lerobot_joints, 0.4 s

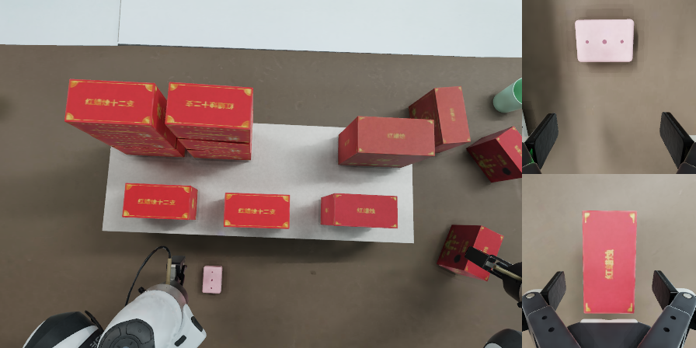R joints -13 -33 -3 -160 -7 142 17, 390 -512 130, 23 -11 -97, -42 -91 1, 87. L joints -26 -22 -17 -153 -6 134 59, 320 170 85, 3 1 -100, -100 4 -3, 88. Camera 473 13 876, 14 -3 -99, 1 -100 3
{"right_j1.pos": -12.5, "right_j2.pos": -32.8, "right_j3.pos": -2.7, "right_j4.pos": -160.5, "right_j5.pos": -7.0, "right_j6.pos": 141.8, "right_j7.pos": 16.7, "right_grip.pos": 99, "left_j1.pos": -25.6, "left_j2.pos": -21.6, "left_j3.pos": -17.0, "left_j4.pos": -153.2, "left_j5.pos": -6.0, "left_j6.pos": 134.1, "left_j7.pos": 59.2, "left_grip.pos": 100}

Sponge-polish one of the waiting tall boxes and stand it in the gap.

{"right_j1.pos": -12.3, "right_j2.pos": -30.6, "right_j3.pos": -3.5, "right_j4.pos": -158.8, "right_j5.pos": -6.7, "right_j6.pos": 142.9, "right_j7.pos": 16.2, "right_grip.pos": 100, "left_j1.pos": -25.8, "left_j2.pos": -18.1, "left_j3.pos": -17.0, "left_j4.pos": -151.2, "left_j5.pos": -7.1, "left_j6.pos": 134.3, "left_j7.pos": 58.9, "left_grip.pos": 100}
